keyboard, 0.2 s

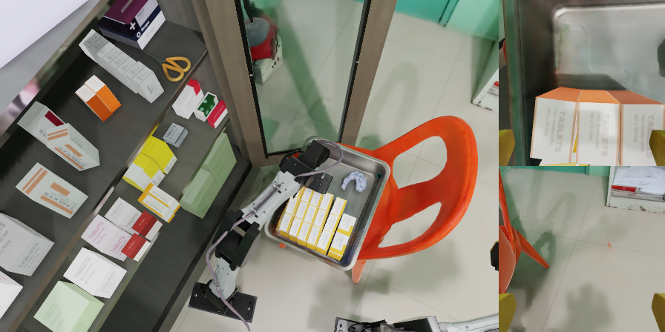R 548 952 169, 17 54 82, 98 3 -22, 94. L 69 1143 451, 16 93 34, 88 2 -48, 93. Camera 1251, -10 91 39, 99 11 0

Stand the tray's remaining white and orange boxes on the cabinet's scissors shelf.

L> d1 f2
